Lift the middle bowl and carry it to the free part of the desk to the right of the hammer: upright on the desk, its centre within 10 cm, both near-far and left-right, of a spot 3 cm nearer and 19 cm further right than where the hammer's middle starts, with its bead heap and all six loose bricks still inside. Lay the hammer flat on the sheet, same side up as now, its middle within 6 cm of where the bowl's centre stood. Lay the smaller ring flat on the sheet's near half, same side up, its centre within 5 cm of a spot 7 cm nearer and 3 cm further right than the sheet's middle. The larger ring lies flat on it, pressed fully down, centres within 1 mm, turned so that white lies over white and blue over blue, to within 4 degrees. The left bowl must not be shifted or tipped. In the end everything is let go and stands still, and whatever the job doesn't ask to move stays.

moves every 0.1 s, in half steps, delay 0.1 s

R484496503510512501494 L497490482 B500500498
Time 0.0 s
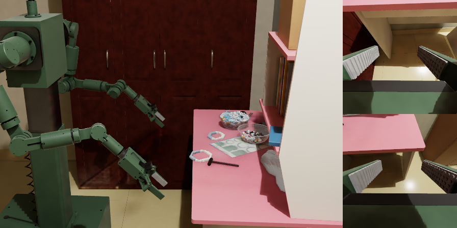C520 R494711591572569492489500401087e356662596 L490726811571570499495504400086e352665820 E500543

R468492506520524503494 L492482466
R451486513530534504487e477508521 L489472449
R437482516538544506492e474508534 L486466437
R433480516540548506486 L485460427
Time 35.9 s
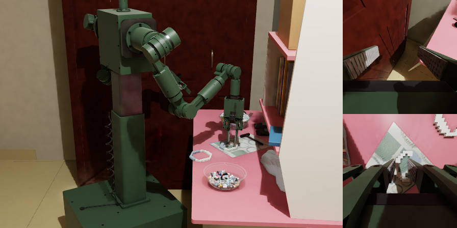C520 R573710712500600500404500530029e515660683 L526698885561570537549504413086e404662836 E451546

R417502433
R416504431
R417504433498498501495
R418502437498498501495
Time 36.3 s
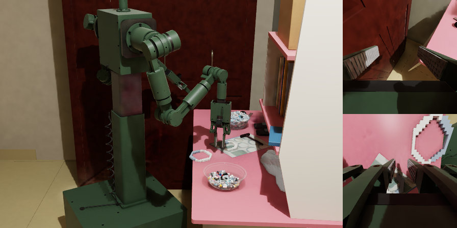C520 R553710696500600500404500528028e497664671 L526698885561570537549504413086e404662836 E451546

R448524460501500502495
R478548483
R491530493
R495506498
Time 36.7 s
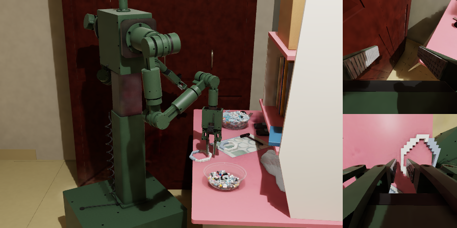C520 R546716690500600500404499528023e486664665 L526698885561570537549504413086e404662837 E451546

hold
hold
R499510498
R501522497
R499522498
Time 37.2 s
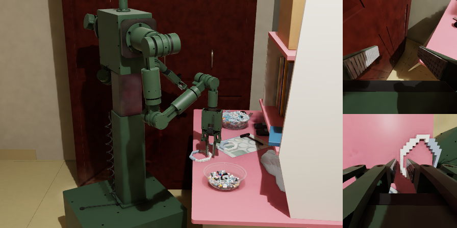C520 R546717690500600501404500528023e485664665 L526698885561570537549504413086e404662837 E451546

R497518499
R498510501500500500495
R500502500500500500495
R500500500500500500489
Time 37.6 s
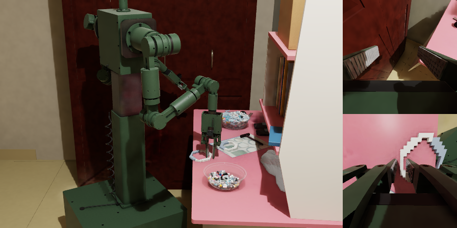C520 R546720690500600501404500528017e483663664 L526698885561570537549504413086e404662837 E451546

R500500500500500500491
R500500500500500500492
R500502500500500500495
R500502500500500500495
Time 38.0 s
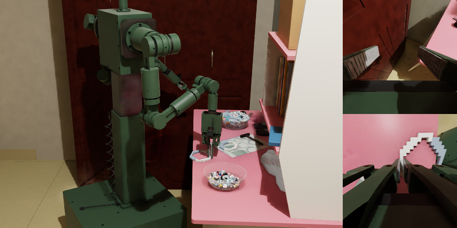C520 R546720690500600501404500528006e483663664 L526698885561570537549504413086e404662837 E451546

R500500500500500500495
R500500500500500500505
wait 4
R500476500
R500452500
R529458521
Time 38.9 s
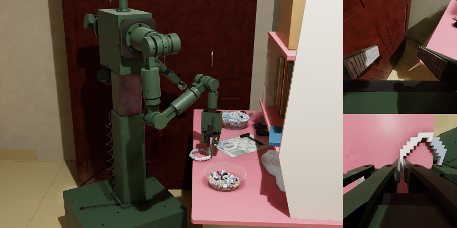C520 R546717690499600500404499528006e486664665 L526698885561570537549504413086e404662837 E451546

R558472540
R574488553499502498500
R583500560
R584502562500502500500
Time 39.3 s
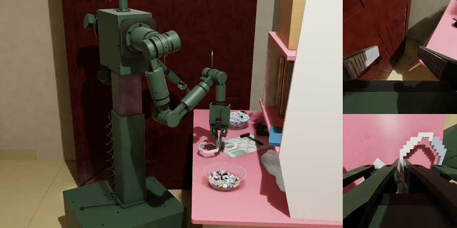C520 R558712699500600500404500529006e500664674 L526698885561570537549504413086e404662837 E451546

R583502560
R580502557500504500500
R575502555
R560500546
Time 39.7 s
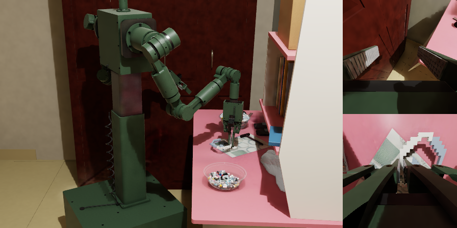C520 R575713711500600500405500531006e515660684 L526698885561570537549504413086e404662837 E451546

R548500535
R526500518
R506498504
hold
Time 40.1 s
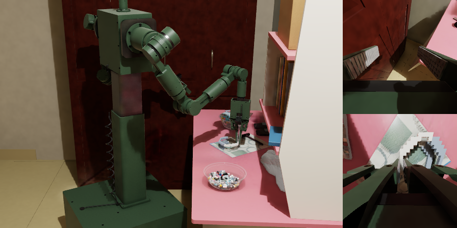C520 R584713717500600500405500531006e522657689 L526698885561570537549504413086e404662836 E451546

hold
R500510500
R500520500
R500518500
R500514500
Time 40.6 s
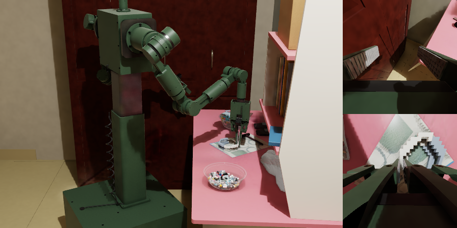C520 R584716718500600500405500531006e521657689 L526698885561570537549504413086e404662836 E451546

R500512500
R498512501
R498506501
hold
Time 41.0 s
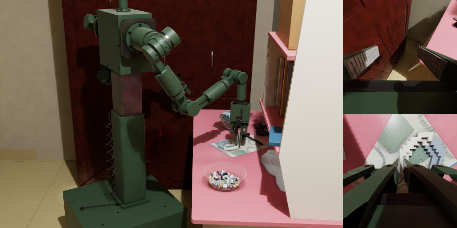C520 R584718718500600500405500531006e521658688 L526698885561570537549504413086e404662836 E451546

R499496498
R499490498
R500492500
hold
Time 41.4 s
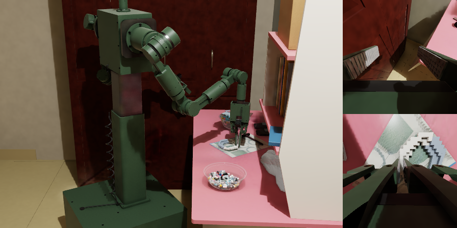C520 R583717717500600500405500531006e521657688 L526698885561570537549504413086e404662836 E451546

hold
hold
R500504500
R500510500
R500508500500502500517
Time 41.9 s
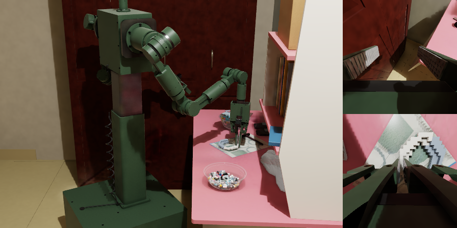C520 R584718718500600500405500531006e521657688 L526698885561570537549504413086e404662836 E451546

R500502500500502500517
R500500500500500500514
hold
R499472498
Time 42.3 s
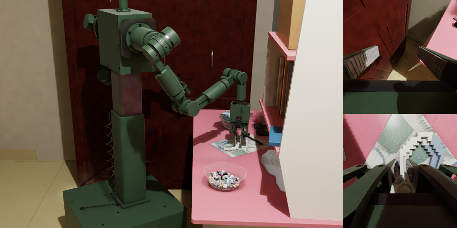C520 R584718718500600500405500531021e521657689 L526698885561570537549504413086e404662836 E451546

R499444498
R490426485
R478414470
R480428469
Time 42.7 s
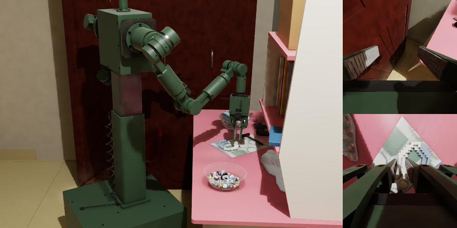C520 R580703714499600500405499531021e524656689 L526698885561570537549504413086e404662836 E451546

R484444474
R491470486
R499494498
hold
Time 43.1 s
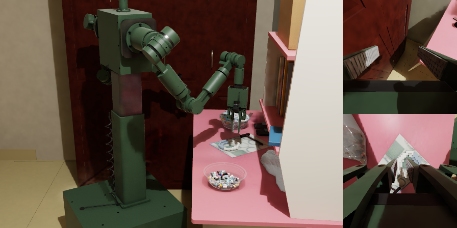C520 R578696710500600500405500531021e525655689 L526698885561570537549504413086e404662836 E451546

hold
hold
hold
hold
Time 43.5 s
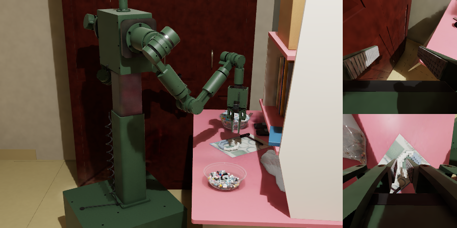C520 R578696710500600500405500531021e525655689 L526698885561570537549504413086e404662836 E451546

hold
hold
hold
hold
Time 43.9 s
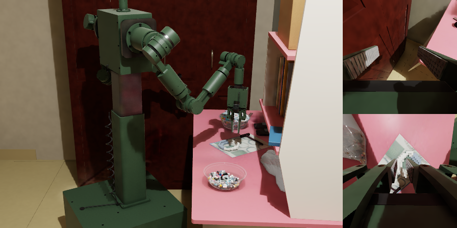C520 R578696710500600500405500531021e525655689 L526698885561570537549504413086e404662836 E451546

hold
hold
hold
hold
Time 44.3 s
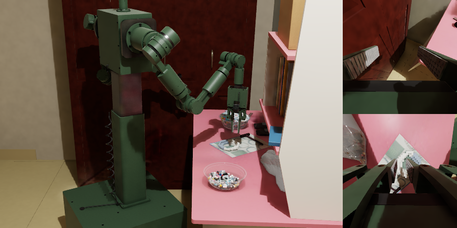C520 R578696710500600500405500531021e525655689 L526698885561570537549504413086e404662836 E451546

done
